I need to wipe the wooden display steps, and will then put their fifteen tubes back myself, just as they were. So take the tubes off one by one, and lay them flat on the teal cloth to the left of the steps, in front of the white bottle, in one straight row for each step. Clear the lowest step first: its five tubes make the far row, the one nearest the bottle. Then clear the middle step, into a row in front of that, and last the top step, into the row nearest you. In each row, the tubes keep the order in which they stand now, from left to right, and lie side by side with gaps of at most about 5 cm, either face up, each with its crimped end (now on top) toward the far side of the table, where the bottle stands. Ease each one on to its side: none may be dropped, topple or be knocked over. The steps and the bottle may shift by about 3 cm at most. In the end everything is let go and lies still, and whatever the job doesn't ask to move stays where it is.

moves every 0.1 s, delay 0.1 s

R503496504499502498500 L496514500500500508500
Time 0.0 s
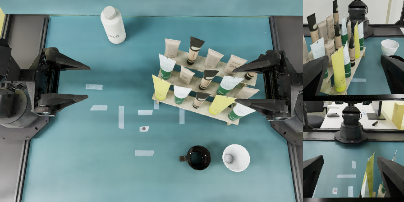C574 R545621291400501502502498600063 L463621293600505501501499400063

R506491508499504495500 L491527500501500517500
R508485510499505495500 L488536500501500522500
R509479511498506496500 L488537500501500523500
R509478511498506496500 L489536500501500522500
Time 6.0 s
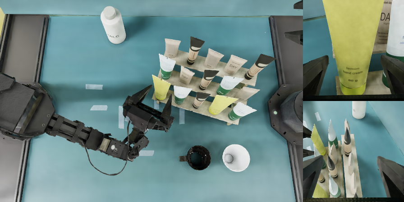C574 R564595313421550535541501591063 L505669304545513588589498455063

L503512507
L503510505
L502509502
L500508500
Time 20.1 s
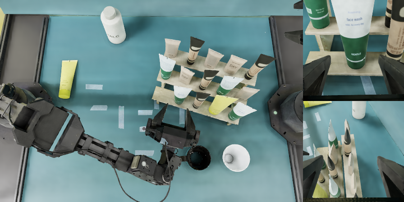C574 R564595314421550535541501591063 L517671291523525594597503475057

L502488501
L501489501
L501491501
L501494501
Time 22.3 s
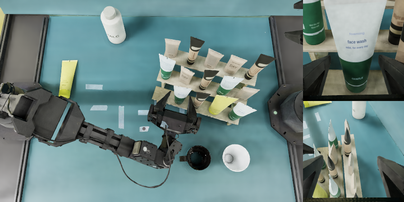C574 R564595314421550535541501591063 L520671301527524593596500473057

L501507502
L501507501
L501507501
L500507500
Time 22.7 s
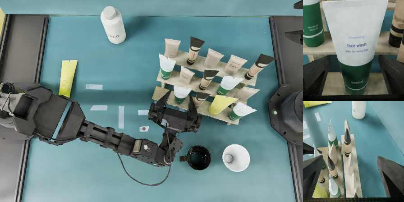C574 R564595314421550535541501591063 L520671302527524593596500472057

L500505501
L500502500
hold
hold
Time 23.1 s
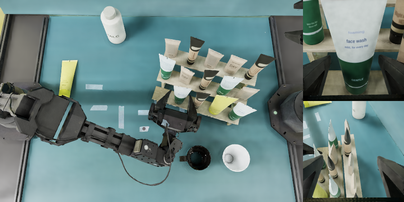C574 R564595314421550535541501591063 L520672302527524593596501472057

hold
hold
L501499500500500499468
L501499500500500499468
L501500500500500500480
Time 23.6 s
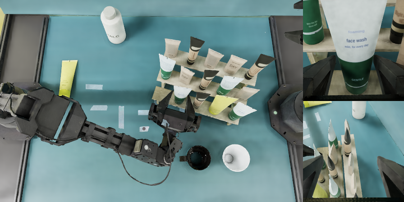C574 R564595314421550535541501591063 L520673302527524593596501472041

L500500500500500500489
L500500500500500500489
L500500500500500500489
L499488497
L498476494
L498477494
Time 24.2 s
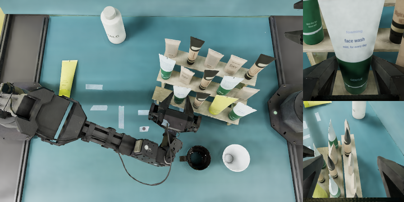C574 R564595314421550535541501591063 L520672303526524594596502472037

L500480495
L501486495
L500488495
L500488495
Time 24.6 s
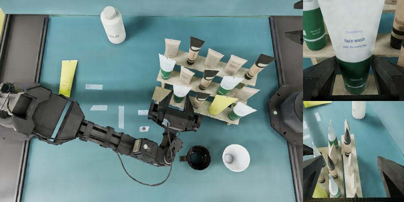C574 R564595314421550535541501591063 L520670303526523594596503473037

L500488495
L500491495
L500495497
L500498499
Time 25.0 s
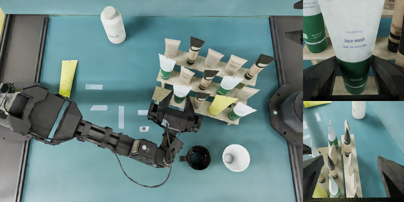C574 R564595314421550535541501591063 L520667302526523594596501473037

hold
hold
hold
hold
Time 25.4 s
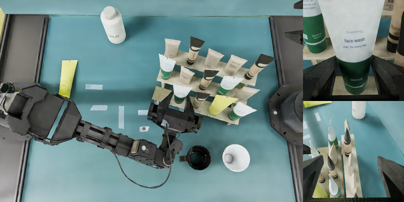C574 R564595314421550535541501591063 L520667301527523593596501472037

L489500496495500500490
L477500491490499501490
L466502493484499501490
L461506496480499502490
L458510503478498503490
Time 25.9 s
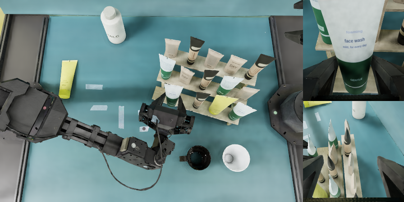C574 R564595314421550535541501591063 L510666299526539588596497473037

L458512506478498503490
L458514511478497503490
L457516513478496504490
L457516513478496504490
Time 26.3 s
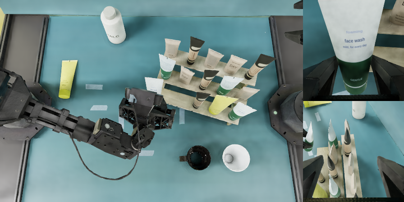C574 R564595314421550535541501591063 L498667300524560577597493476037

L457517512478497504490
L458517512478497504490
L458518512478497504490
L458519513478497505490
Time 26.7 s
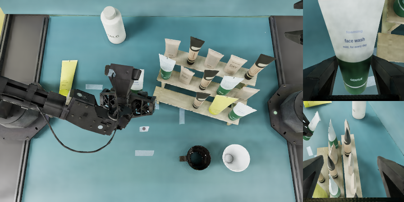C574 R564595314421550535541501591063 L484669304520579558597489480037

L458520512477497505490
L458521511477496505490
L459522511477496504490
L459523511477496504490
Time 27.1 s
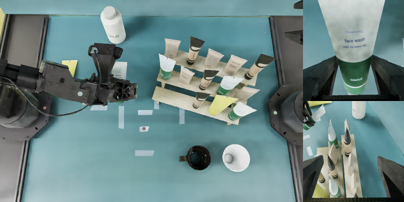C574 R564595314421550535541501591063 L471672309517592535598488485037

L459523511477495505490
L459524510476495505490
L460523509476495505490
L460524509476494505490
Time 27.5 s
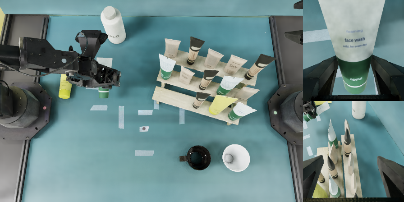C574 R564595314421550535541501591063 L457677313513599510599488488037

L460525508475494505490
L464525507476493505490
L469525505479494505490
L474525502482495505490
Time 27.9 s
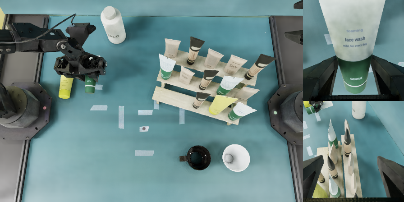C574 R564595314421550535541501591063 L445682318510598486599489493037

L480525499486496505490
L486524497489496505490
L490523495491497504490
L491521495493497504490
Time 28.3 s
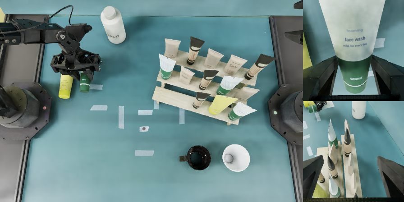C574 R564595314421550535541501591063 L440686320509596475599490496037

L492520496494497504490
L492519496494497504490
L492519496494497503490
L492519495493497503490
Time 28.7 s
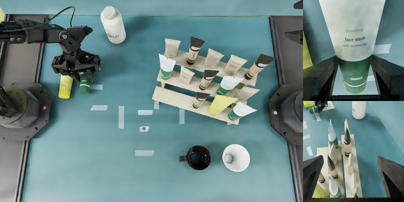C574 R564595314421550535541501591063 L439690320508596472599490497037

L492517495494497503490
L493514495495497504490
L494511494496497504490
L495510494496498503490
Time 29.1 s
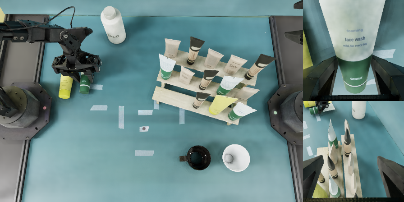C574 R564595314421550535541501591063 L438692320508595470599490497037

L495510494496497503490
L495510494496497503490
L495508496497498503490
L497505498
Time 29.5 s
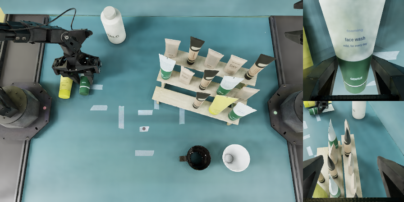C574 R564595314421550535541501591063 L438693319507594468600492498037

L498503498
L498502499
L499501499
L499501499
hold
L498501499
hold
hold
L499501499
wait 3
L499501500500501500516
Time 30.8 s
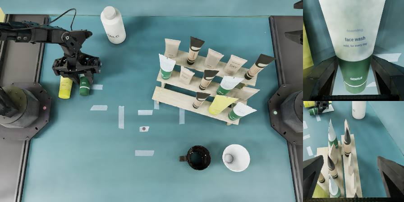C574 R564595314421550535541501591063 L437694319507594467600493500037

L499501500500501500516
L499501499500501500512
hold
hold
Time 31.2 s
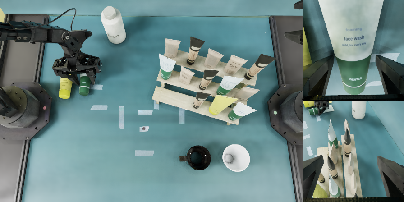C574 R564595314421550535541501591063 L438694319507594467600492501050

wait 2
L501495503
L502488507
L508473507505501500500
L515459509511501498500
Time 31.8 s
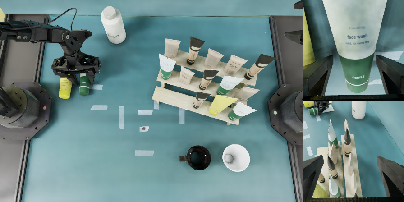C574 R564595314421550535541501591063 L437692319505594466600495500051

L527462501517503496500
L536472492520504496500
L535481490517504496500
L537483489517505495500
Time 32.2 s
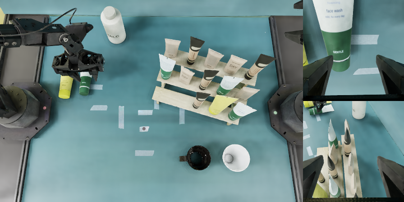C574 R564595314421550535541501591063 L444683318505598482600494499051

L538483489518504496500
L536484490517504495500
L538484488517505495495
L540485488518504496495
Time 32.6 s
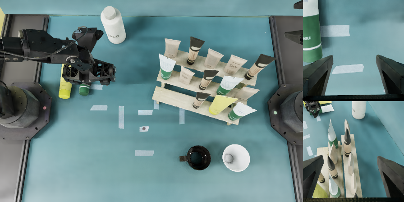C574 R564595314421550535541501591063 L454679313507600501600493497050

L537486487516505496500
L538486486517505496500
L540486486518504496500
L537487487516504497500
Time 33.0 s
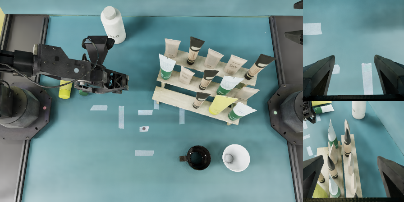C574 R564595314421550535541501591063 L465677309509597520599492494047

L538486485516505497500
L540485485518504496500
L536486485516504497500
L537485484516505497500
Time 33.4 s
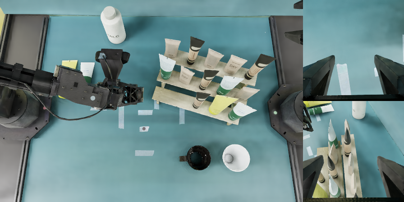C574 R564595314421550535541501591063 L476675304511592539599493490047

L540484484518504496500
L536485486516503496500
L537484483516504496500
L540484483517503496500
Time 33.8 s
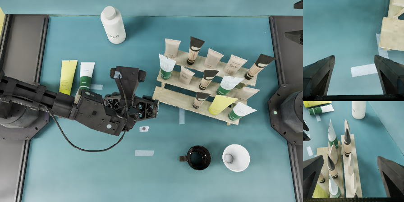C574 R564595314421550535541501591063 L487673299513583555599494486047

L536484485516503496500
L537483482516503496500
L540481482517503495500
L536482484515503495500
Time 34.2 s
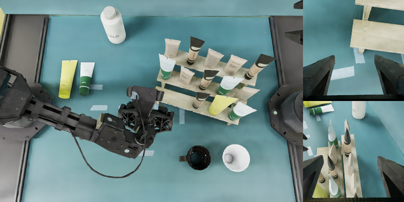C574 R564595314421550535541501591063 L500672294515568571598497482047

L537481483516503495500
L539481482517502495500
L535481483515502495500
L536480483515503496500
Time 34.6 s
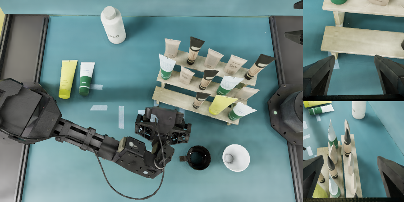C574 R564595314421550535541501591063 L510671289517555582598498480047

L538479484516503495500
L535479485515503495500
L531480488514503495500
L527480491513502495500
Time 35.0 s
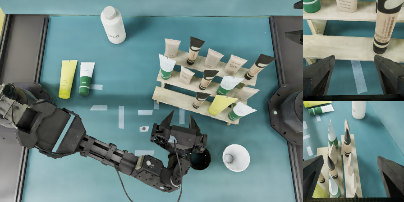C574 R564595314421550535541501591063 L522671285520539590597502478047

L524480494512502494500
L520479494510502494500
L515479494507502495500
L510480497504501495500
